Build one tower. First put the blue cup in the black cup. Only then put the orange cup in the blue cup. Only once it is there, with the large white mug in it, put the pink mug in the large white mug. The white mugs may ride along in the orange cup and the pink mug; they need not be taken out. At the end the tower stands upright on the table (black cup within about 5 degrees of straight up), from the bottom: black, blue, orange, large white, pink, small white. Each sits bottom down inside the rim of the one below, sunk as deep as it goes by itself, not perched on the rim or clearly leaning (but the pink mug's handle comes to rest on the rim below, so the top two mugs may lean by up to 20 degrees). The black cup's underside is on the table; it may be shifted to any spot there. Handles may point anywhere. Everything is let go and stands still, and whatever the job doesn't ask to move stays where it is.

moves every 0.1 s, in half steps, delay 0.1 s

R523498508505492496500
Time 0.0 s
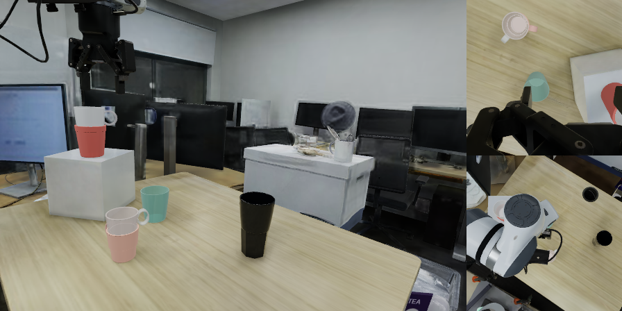C512 R427504395496600504405495532088e352430300

R544496517509482493500
R558518529512472492500
R564542536513466494500
R560560543513464494500
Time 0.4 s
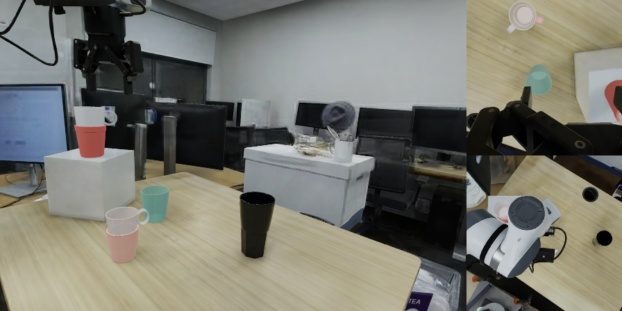C512 R432505396499600507403497524088e354430301

R551578546512464497500
R542584546512464499500
R537586543512464499500
R528564534510472499500
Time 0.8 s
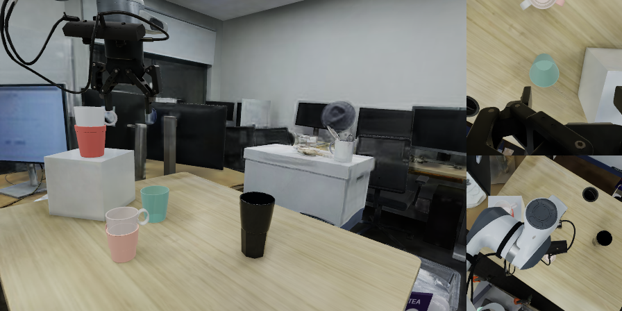C512 R439516402499599512400498507088e359430307

R526564532510472499500
R524566535512470499500
R527576538512468499500
R524564533510474499500
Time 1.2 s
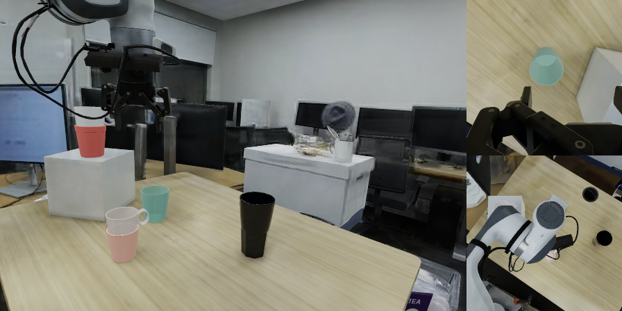C512 R443527407497599515400498492088e364430313

R526570532510474499500
R526570534512470499500
R527572536512470499500
R526566532510474499500
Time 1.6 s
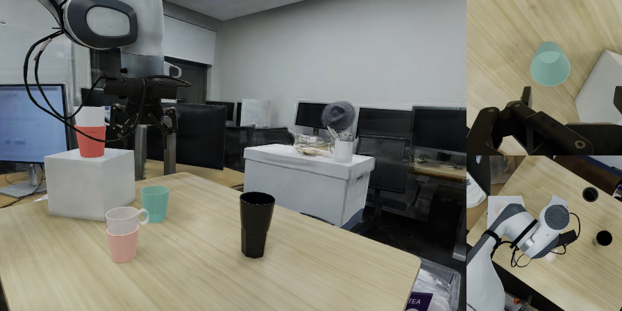C512 R445539411494598519403498476088e369431321

R523556529508478500500
R520544526508480500500
R520532526508482498500
R519524524508486498500
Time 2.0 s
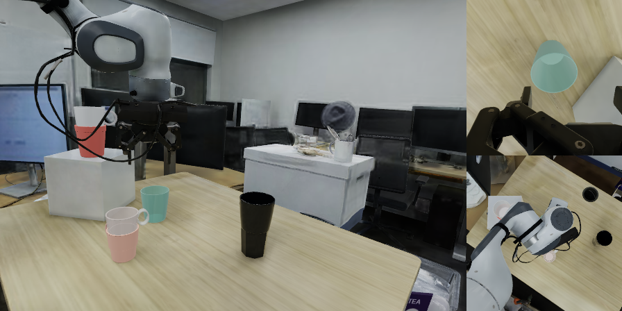C512 R446547413491597520405498468088e372433327

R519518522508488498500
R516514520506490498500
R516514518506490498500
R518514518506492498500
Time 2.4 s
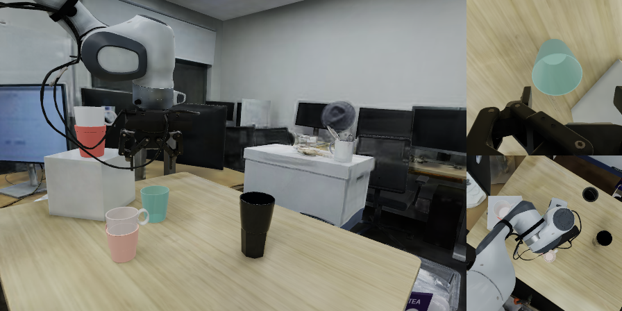C512 R447551415489597521407498463088e373434330

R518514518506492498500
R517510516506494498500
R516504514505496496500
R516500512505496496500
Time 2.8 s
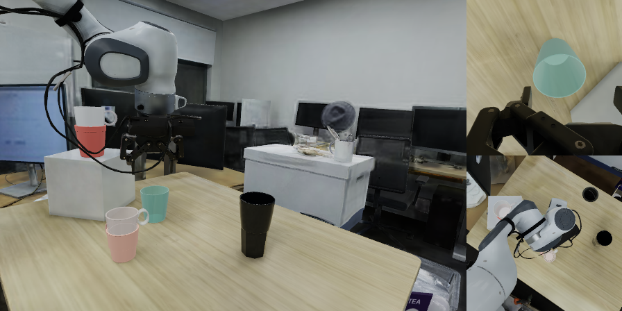C512 R447554415488597522408498460088e374434332

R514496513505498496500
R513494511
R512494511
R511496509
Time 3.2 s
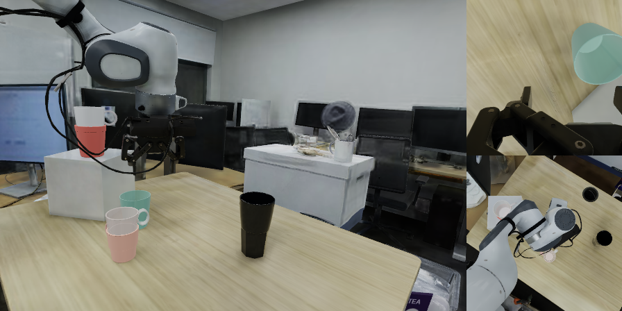C512 R448553416489597523409499459088e375435332

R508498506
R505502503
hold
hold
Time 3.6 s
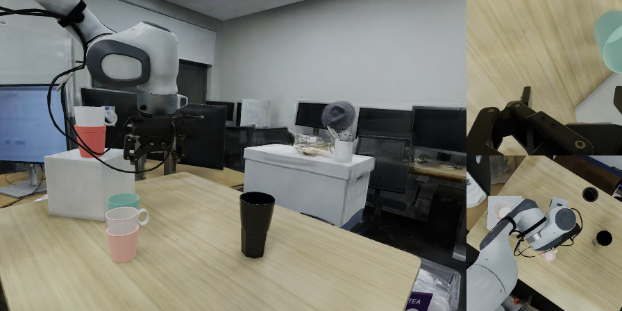C512 R449553417490597524409500459088e375435333

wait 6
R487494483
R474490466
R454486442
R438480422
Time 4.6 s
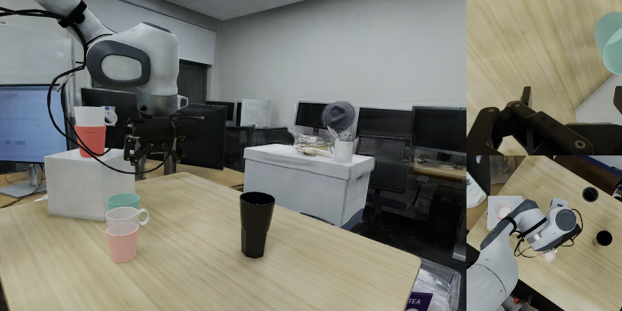C512 R448554416489597524409500459088e374434332

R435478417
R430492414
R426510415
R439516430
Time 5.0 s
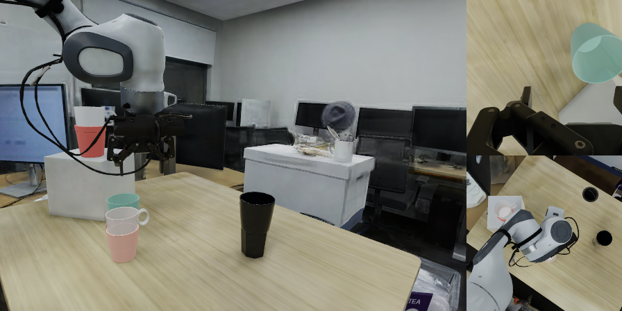C512 R442552407489596524409499459088e370432324

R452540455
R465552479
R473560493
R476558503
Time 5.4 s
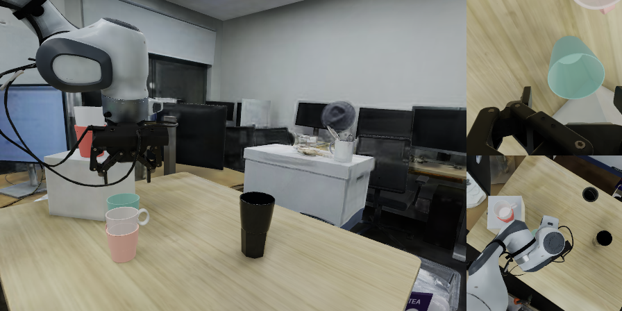C512 R436557401489596524409500459088e368431320

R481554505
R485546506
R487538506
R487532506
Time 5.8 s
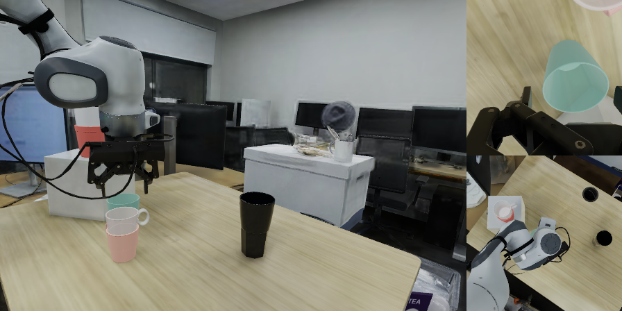C512 R434565402489597524409500459088e370432324

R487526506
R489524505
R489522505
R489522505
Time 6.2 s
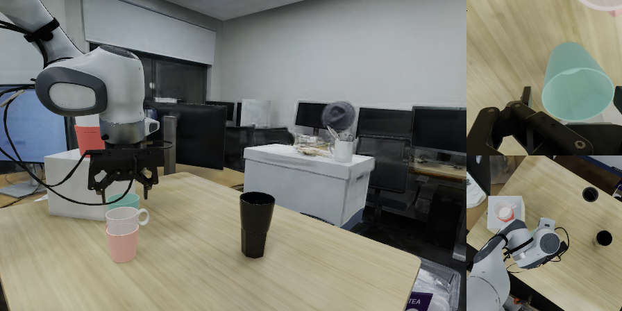C512 R434568403489597524409500459088e371432327

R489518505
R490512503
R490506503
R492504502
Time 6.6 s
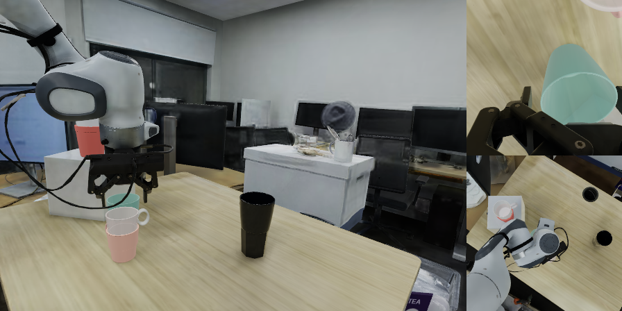C512 R434571403489597524409500459088e372433329

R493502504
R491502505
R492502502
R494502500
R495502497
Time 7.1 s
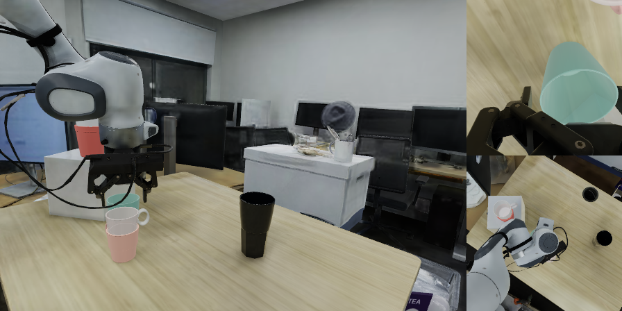C512 R433571404490597524409500459088e372433329

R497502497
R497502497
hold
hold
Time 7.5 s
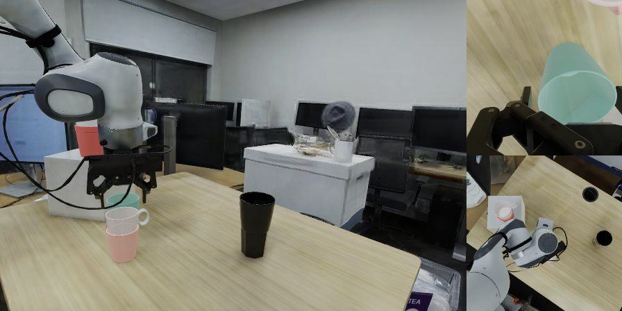C512 R433571404490597524409500459088e372433329

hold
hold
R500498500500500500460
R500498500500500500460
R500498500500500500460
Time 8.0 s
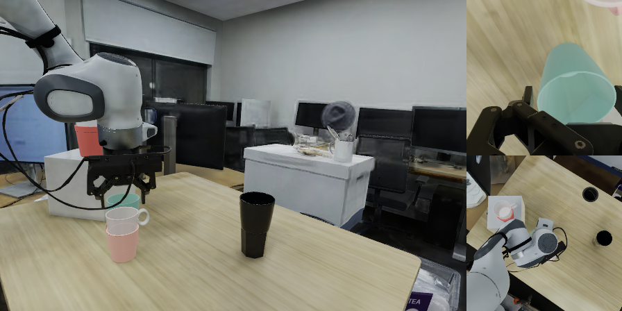C512 R433571403490597524409500459080e372433329

R500498500500500500460
R500498500500500500460
R500498500500500500460
hold
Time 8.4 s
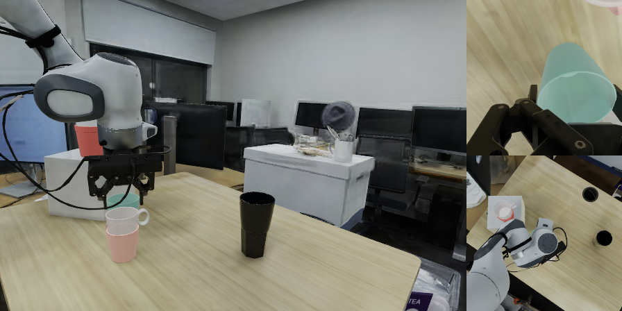C512 R433571403490597524409500459075e371433328

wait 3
R508474498500508500490
R516450498500518500490
R541420490500532500490
R563398480501542502490
R581388471499550502490
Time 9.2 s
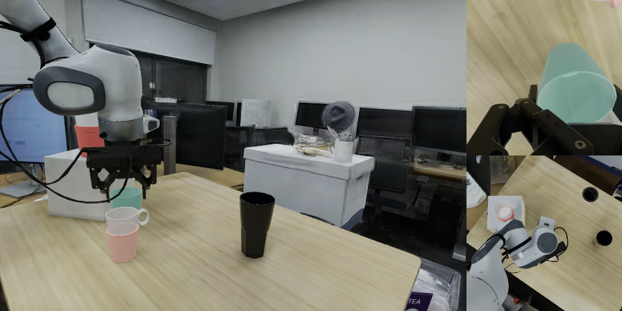C512 R436565404493597525405502468075e370432325

R590388466499552504490
R594394465497552505490
R596402466497552505490
R601410467495554505490
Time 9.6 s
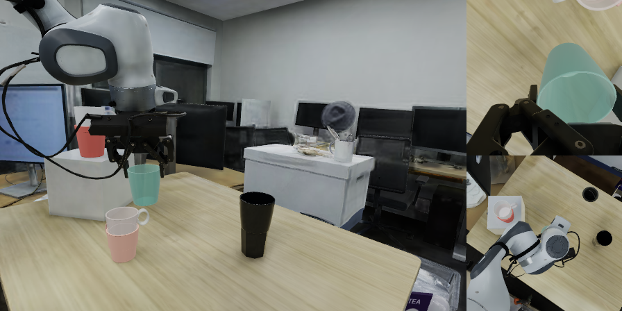C512 R449549401500596528400502493075e368430317

R605418466493554506490
R601432467493550506490
R598444470493546506490
R584460474493538506490
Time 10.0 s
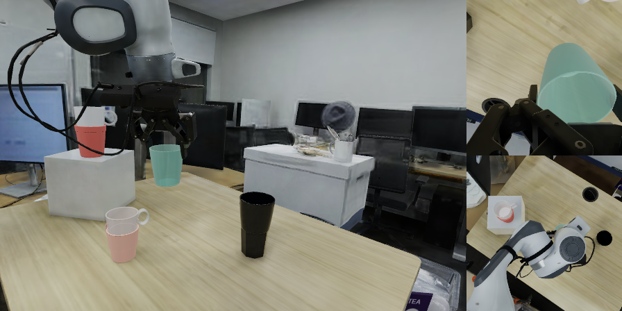C512 R463535397507595529402501519075e367430315

R587472475491538505490
R593478476491540505490
R583486478491536505490
R591492476491538505490
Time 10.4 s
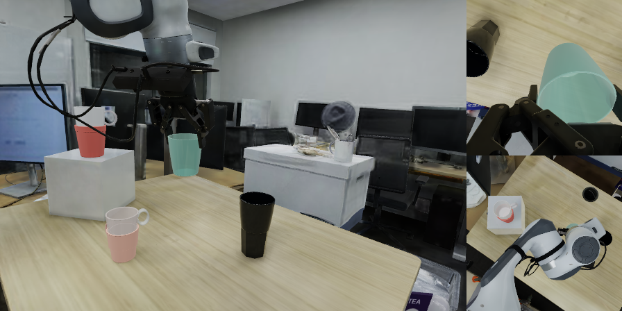C512 R474529394512595528407500537075e369431317

R597496476491540505490
R589500477489536505490
R595506477489536505490
R601512475491540505490
